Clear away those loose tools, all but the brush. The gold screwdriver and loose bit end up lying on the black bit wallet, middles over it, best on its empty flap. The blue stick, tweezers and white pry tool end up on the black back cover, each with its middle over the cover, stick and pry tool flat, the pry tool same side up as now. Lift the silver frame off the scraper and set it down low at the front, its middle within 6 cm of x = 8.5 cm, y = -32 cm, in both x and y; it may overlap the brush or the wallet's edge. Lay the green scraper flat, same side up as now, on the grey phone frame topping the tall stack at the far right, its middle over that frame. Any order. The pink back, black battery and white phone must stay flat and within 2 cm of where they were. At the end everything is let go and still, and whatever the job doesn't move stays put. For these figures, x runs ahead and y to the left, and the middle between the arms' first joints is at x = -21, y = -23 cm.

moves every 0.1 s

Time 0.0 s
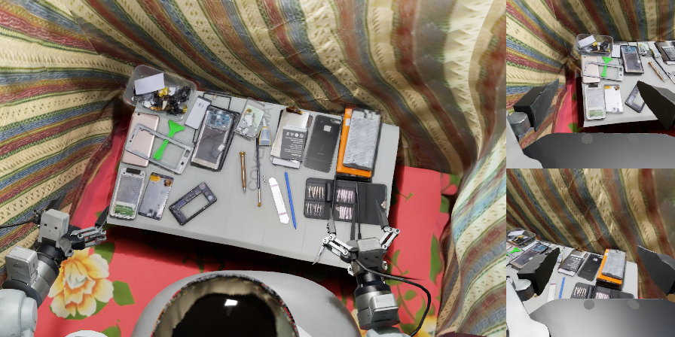C577 R548779298488525596599498513092e564728141 L411782301523558578596500472093e401727152

R490509507496501502460
R480518514492501505460
R482510514495501505460e514521515
R483510515494501504460e518523518
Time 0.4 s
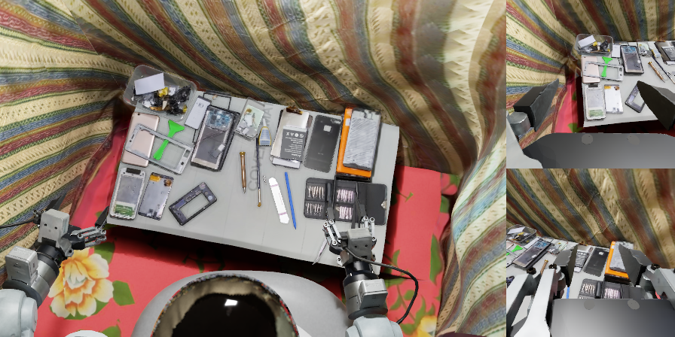C577 R542785302489534593599504511046e565735145 L411782301523558578596500472093e401727152

R477519517491501503469
R475517521491502504481
R485510513495501503493e506522519
R486510512494500502500e511522522
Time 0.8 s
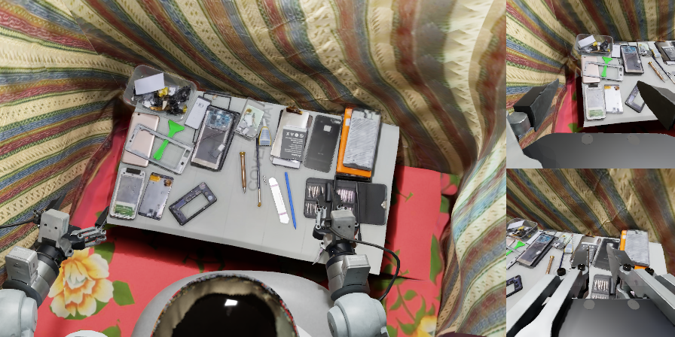C577 R535792308489544589599509508022e565747154 L411782301523558578596500472093e401727152

R480520514490500501500
R477517517492501502500
R477518517491501501500e496532535
R477522517488500500500e498533541
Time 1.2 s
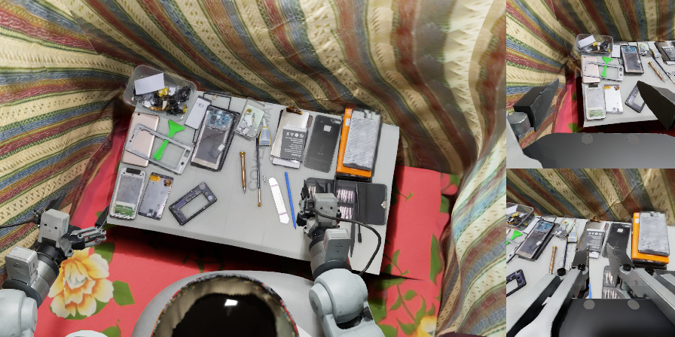C577 R527801314489558581599512505022e564759167 L411782301523558578596500472093e401727152

R480514515492499500500
R480515514492500500500
R477522514488500499500e545522571
R484512512493499499500e546513559
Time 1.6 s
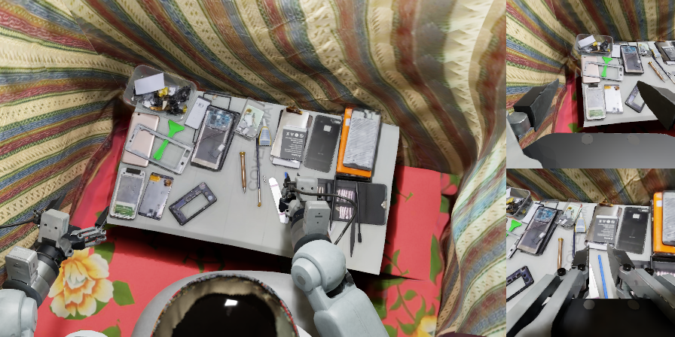C577 R519808319489568572599513502022e570769187 L411782301523558578596500472093e401727152

R488512511494497496500e535508557
R482518510489498497500
R483517513489497496500
R485516513489497496500e515500569
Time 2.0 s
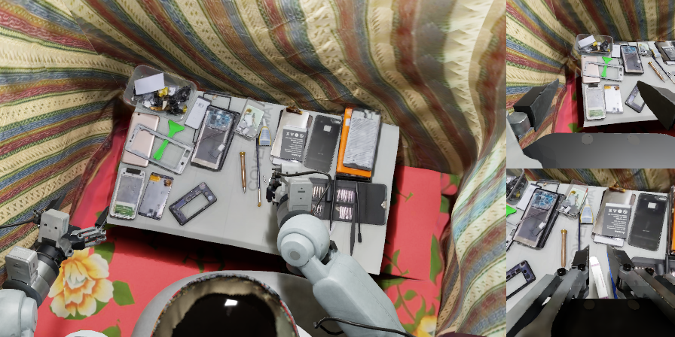C577 R511815322490580560599511503022e579772211 L411782301523558578596500472093e401727152

R489517509488496495500e515495567
R492514510488496494500
R496513507488496494500
R497513504487495495500e510483557
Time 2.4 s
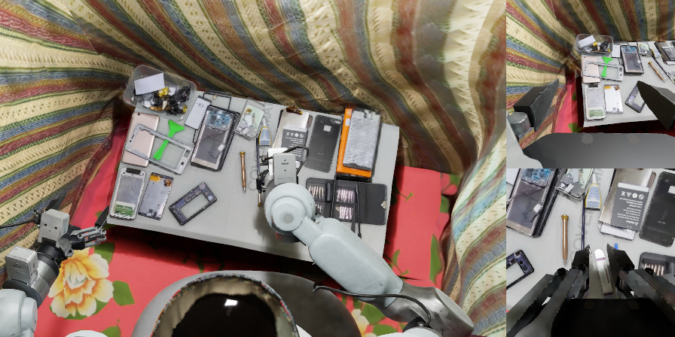C577 R507821323491590542600506508022e583769235 L411782301523558578596500472093e401727152

R503512501487494494500e515477555
R509511501487495494500
R512511495485496495500
R516512492484496494500e514468544
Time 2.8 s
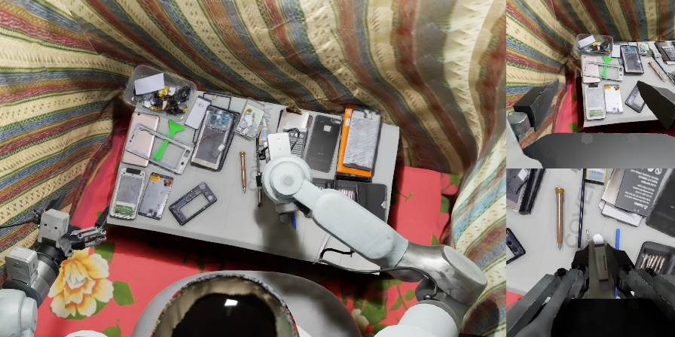C577 R509826319494598519599503515022e587760253 L411782301523558578596500472093e401727152

R520511491485498494500e514467539
R521510492487499495500
R517509493490500497500
R514508494492500497500
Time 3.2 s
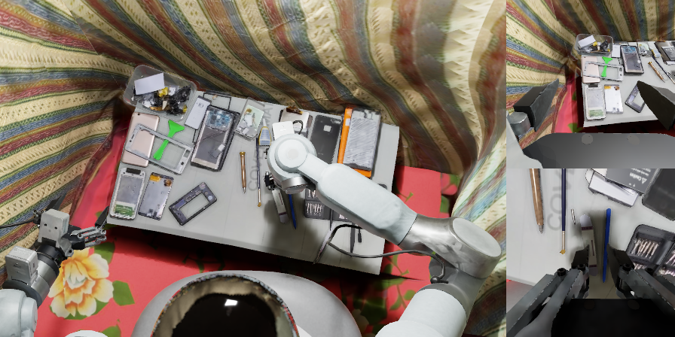C577 R514830315498600503599501516022e591751264 L411782301523558578596500472093e401727152

R511506494493500498500e507481516
R510505496495501498500e507481515
R510504498496501498500
R507504496496500499500
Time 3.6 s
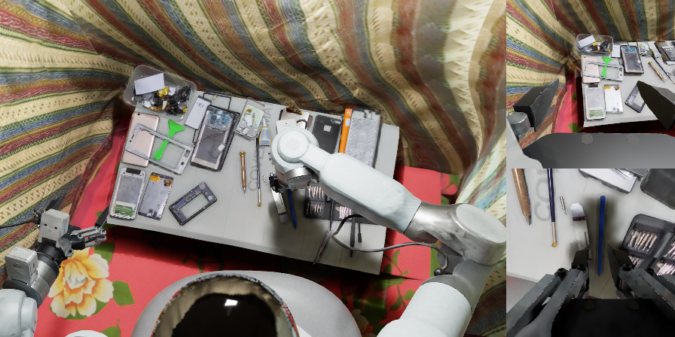C577 R517832312500600493599501515022e593744270 L411782301523558578596500472093e401727152

R507504497496500499500e504484512
R507504496496501499500e505480515
R509502499498501498500
R506502499
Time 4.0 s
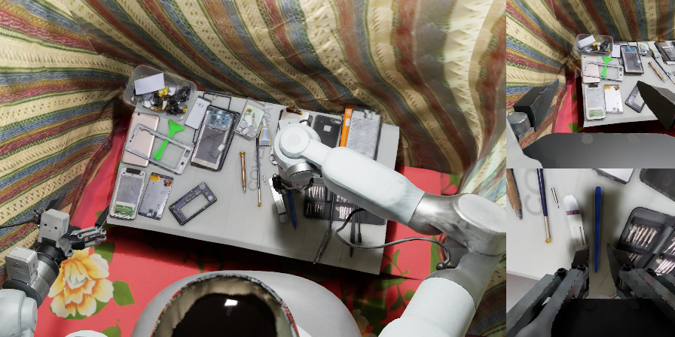C577 R519833310501599489599501515022e594740273 L411782301523558578596500472093e401727152

R502501500e500495504
Re500495504
R502500501
hold
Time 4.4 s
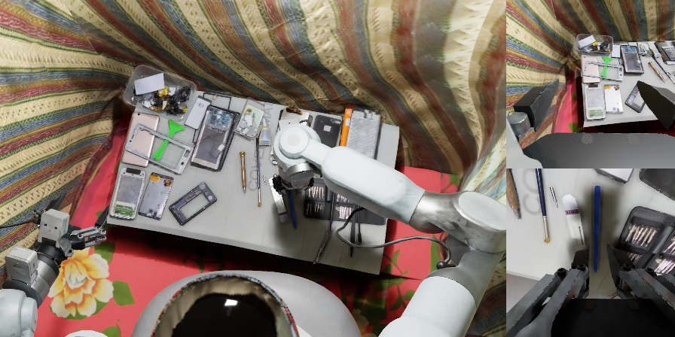C577 R520833310501599488599500515022e594739274 L411782301523558578596500472093e401727152

hold
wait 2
R500503500
R501505499
R501507498e500488509
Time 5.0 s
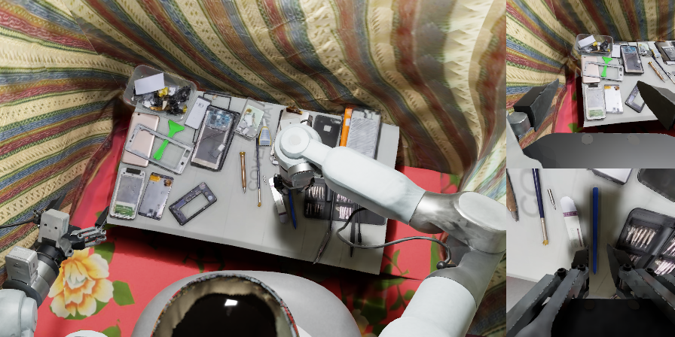C577 R520834310501599488599501514022e594738274 L411782301523558578596500472093e401727152

R500508496e500484512
R504507499
R503507498499500499500
R502508498e499489509
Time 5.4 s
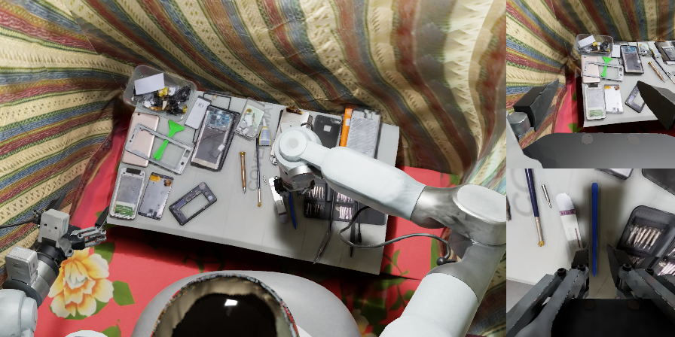C577 R520837310502599488599500514022e594735276 L411782301523558578596500472093e401727152

R500508497e498485511
R502505499
R501504499
R499505500e497489509
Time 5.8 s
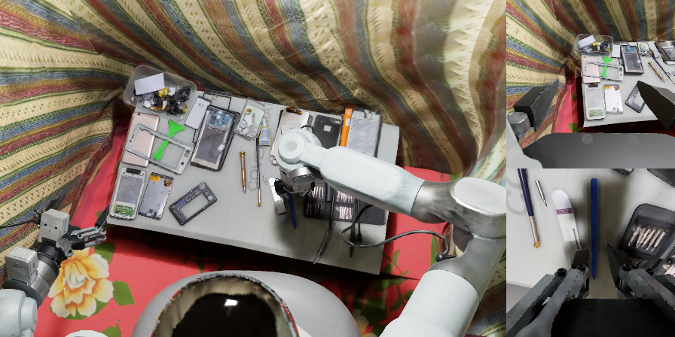C577 R521840309501599487599500514022e594731280 L411782301523558578596500472093e401727152

R499505500e496486511
R501504501
R501505500
R499505499
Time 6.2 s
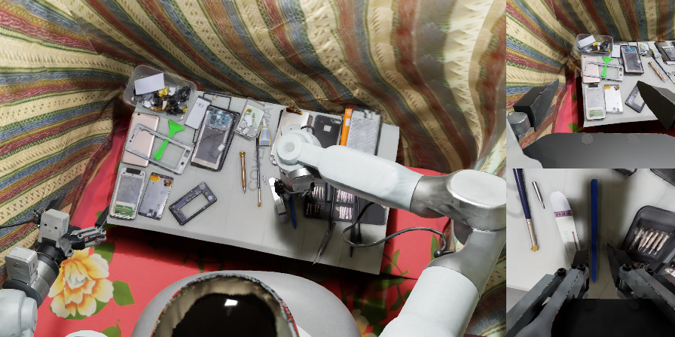C577 R521841309502599488599500514022e593728282 L411782301523558578596500472093e401727152

R499506499e496493507
R499506498e495491509
R500506500
R500500500
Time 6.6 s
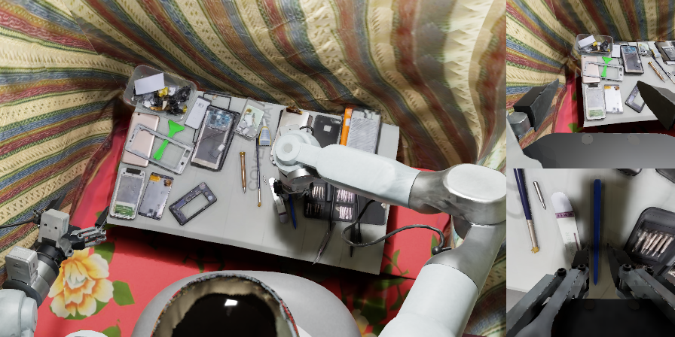C577 R520842309501599488599501514021e592726284 L411782301523558578596500472093e401727152

hold
hold
hold
R500502500500500500479
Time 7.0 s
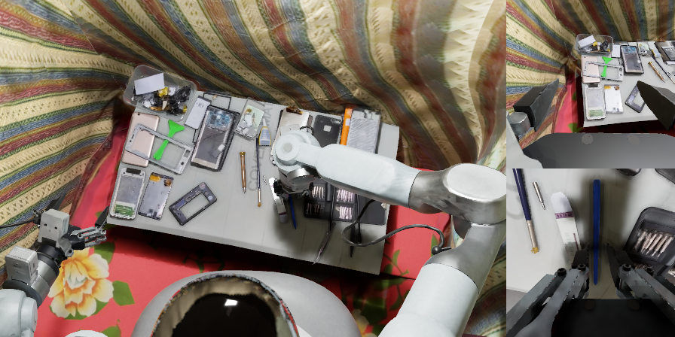C577 R520842309501599488599500514021e592726284 L411782301523558578596500472093e401727152

R500504500500500500479
R499503500500500500487
R499502499500499500495e499497502
R499494499500499500495
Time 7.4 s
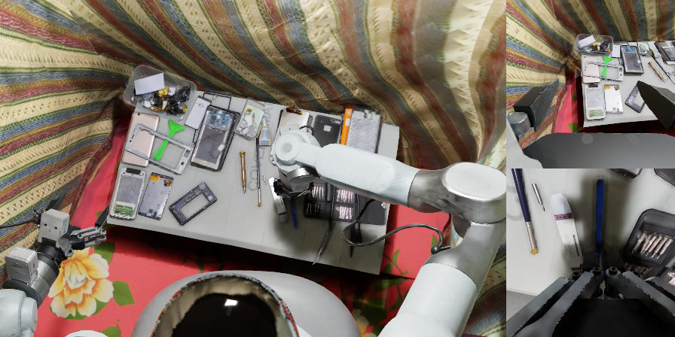C577 R521842309502599488599500514006e592725285 L411782301523558578596500472093e401727152

R499487498500500500495
R498474500
R498465501
R497476502
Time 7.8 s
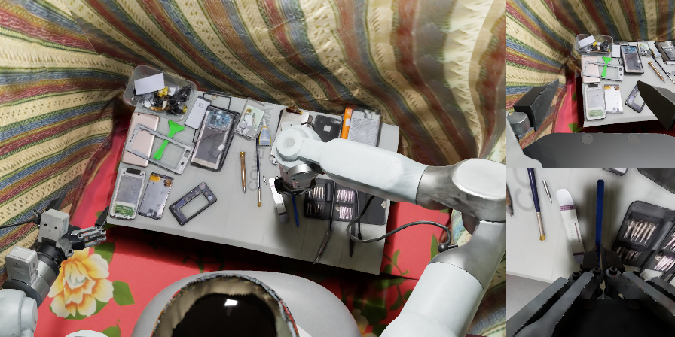C577 R521833309502599487599500514006e594720285 L411782301523558578596500472093e401727152

R497491501
hold
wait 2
R507492509500503501495
R514485519500507501495
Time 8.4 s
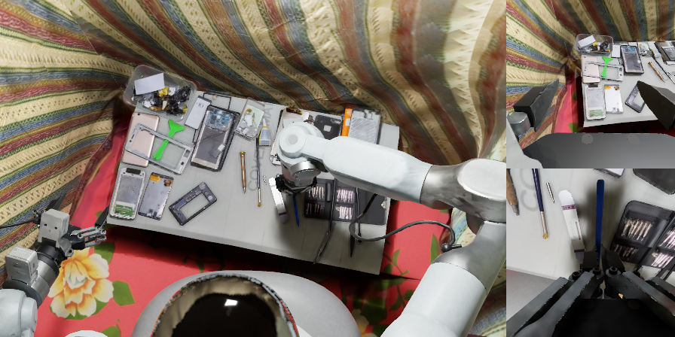C577 R522830310501599487599501511006e595719285 L411782301523558578596500472093e401727152

R519488530501509500495
R521495533501510500495
R523498532500511500495
R516499522500507500495
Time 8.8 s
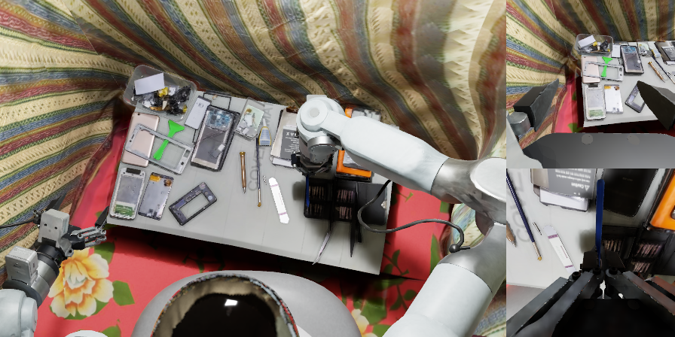C577 R530828322499599487600501498006e598716284 L411782301523558578596500472093e401727152

R514500523501507500495
R517501527500509500495
R523501533500510500495
R515500524501507500495
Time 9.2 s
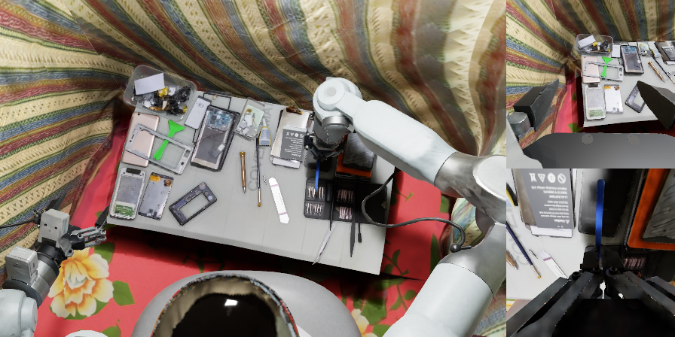C577 R537828331498599487599501487006e598716284 L411782301523558578596500472093e401727152

R513506521501507500495
R515512524500509500495
R518514524500509499495
R512518516500506500495e493518498
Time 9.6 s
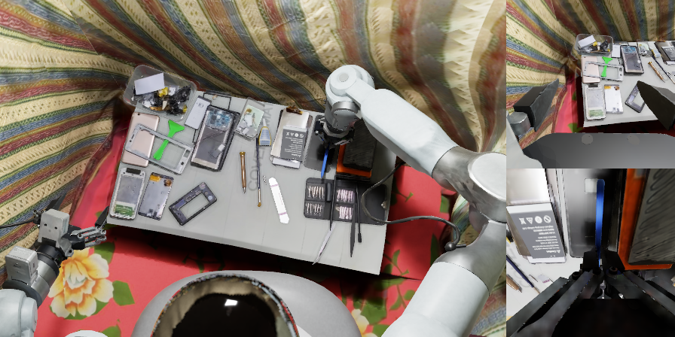C577 R543832340497599488597500477006e595718285 L411782301523558578596500472093e401727152

R505521509500503500495e493520497
R503520504
R500516503
R500513502
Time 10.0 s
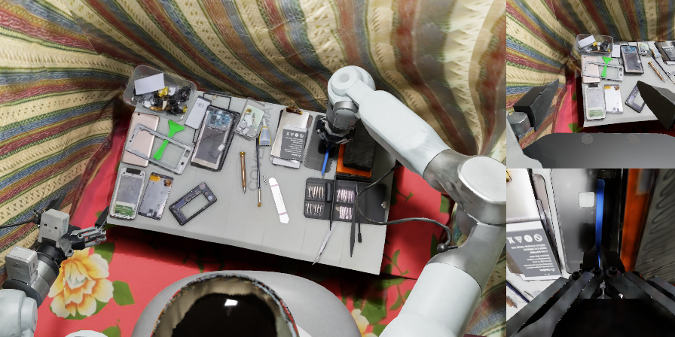C577 R544840342497599488597500475006e593723285 L411782301523558578596500472093e401727152

R499510500
R500505500500501500514
R500502500500501500508
R500501499500500501506
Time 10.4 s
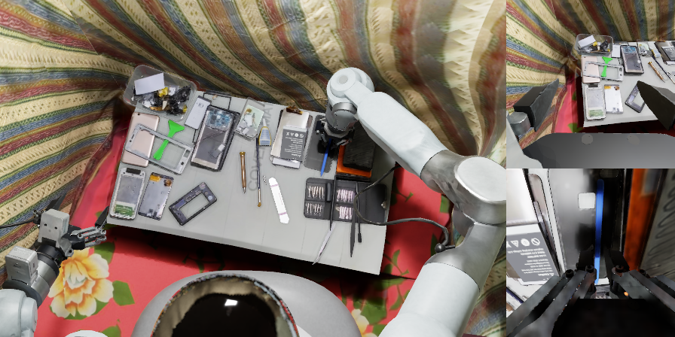C577 R544841342496599488597501474013e592724285 L411782301523558578596500472093e401727152

hold
hold
hold
R499492500
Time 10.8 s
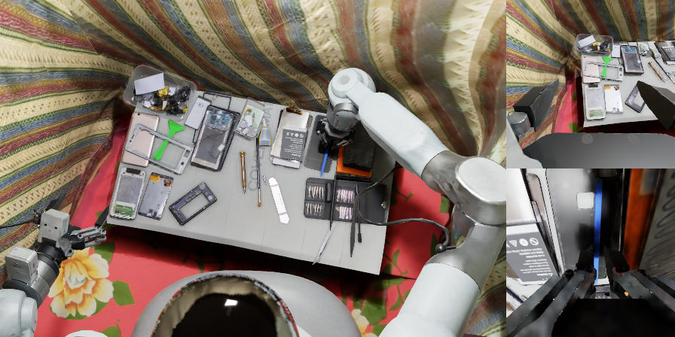C577 R544841341496599488597501474013e592724285 L411782301523558578596500472093e401727152

R499484500
R499487502
R500494503
R500499500
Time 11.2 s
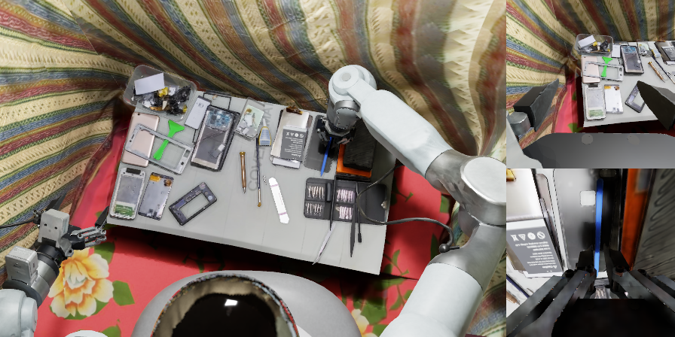C577 R544837342496599488597501474013e594722284 L411782301523558578596500472093e401727152

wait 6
R496489496501498499500
R492477492501496499500
R482479484502491500523
R476488478503488500523
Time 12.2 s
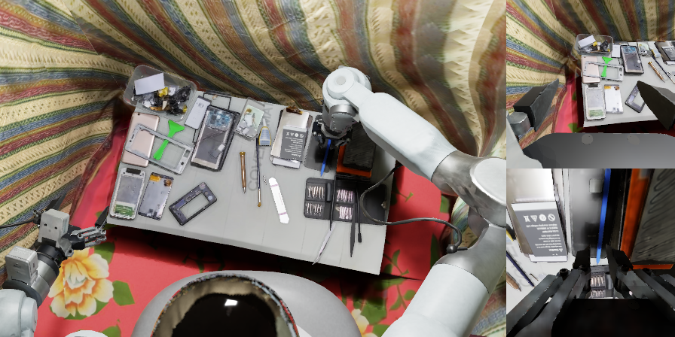C577 R540831338498600491598500482025e597719284 L411782301523558578596500472093e401727152

R472493472502487500517
R473496471502487500505
R474498472502488500500
R473500471502488500500
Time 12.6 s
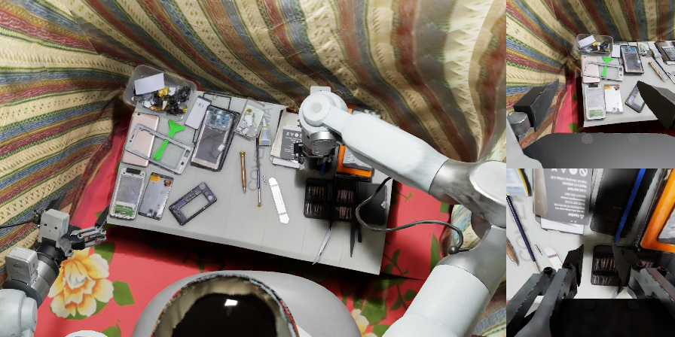C577 R530829328500600494600500499036e597719283 L411782301523558578596500472093e401727152

R482501479501492500500
R480502478501491501500
R479503477503489500500
R474503471502489501500e493498507
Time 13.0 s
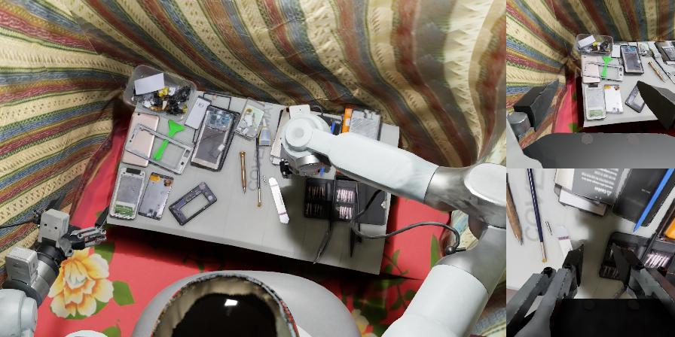C577 R523829321501600497599499511036e597720283 L411782301523558578596500472093e401727152

R479502478501492501500e492495508
R487505487501493500500
R490509490501495500500
R490511488500496500500
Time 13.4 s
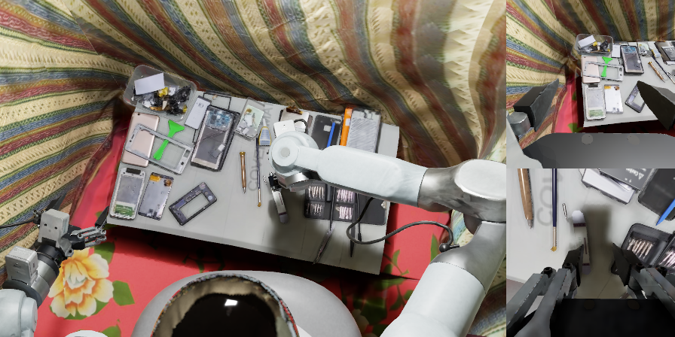C577 R517832314500600499598500521036e594720285 L411782301523558578596500472093e401727152

R491509490500496500500e492498507
R492507492500497500500e492494508
R496505495
R496505496500498500500
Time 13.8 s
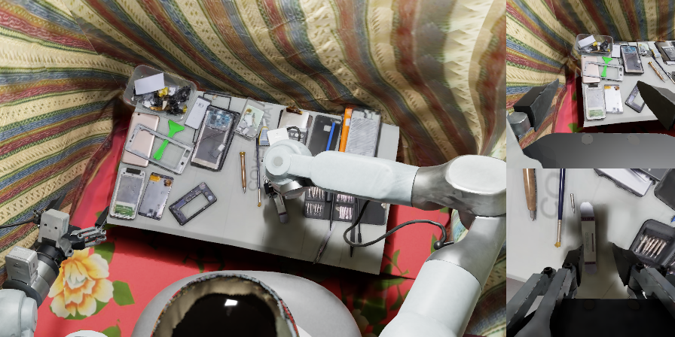C577 R515834311501600499597500523036e592719287 L411782301523558578596500472093e401727152

R495505495501497501500
R494506494
R496505493499498500500e493494507
R497503497e493492507
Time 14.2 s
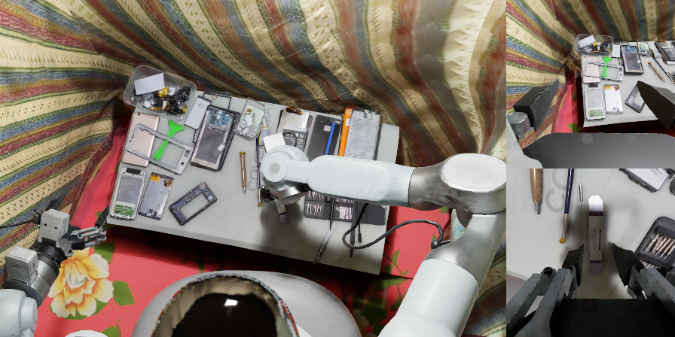C577 R513836309500600499596501526036e590719288 L411782301523558578596500472093e401727152

hold
hold
hold
hold
R500503500
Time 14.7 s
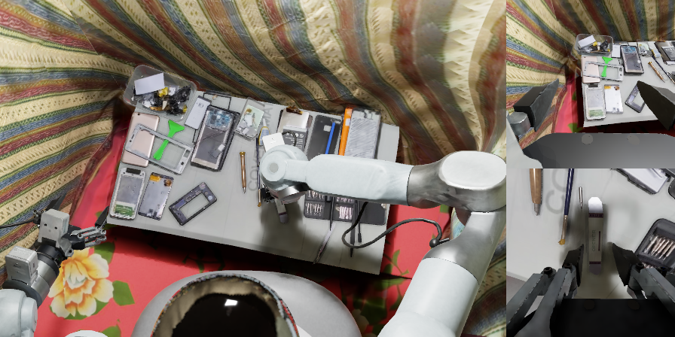C577 R512836309500600500596500527036e590719289 L411782301523558578596500472093e401727152

R500506499501501500500
R500508498
R499509496
R499509498500501500500e495498504
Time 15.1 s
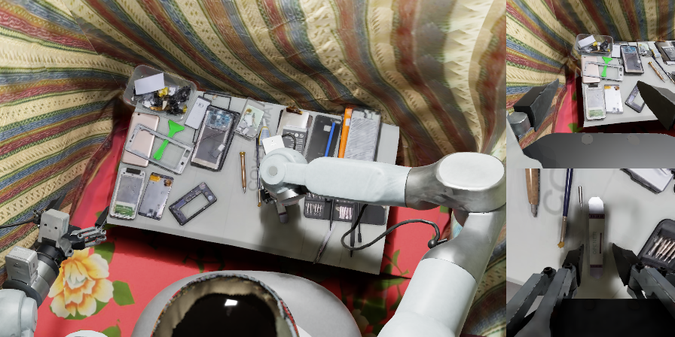C577 R512839309500600501597500526036e589720289 L411782301523558578596500472093e401727152

R500509498e495497504
R501505499
R501504500
R500505501
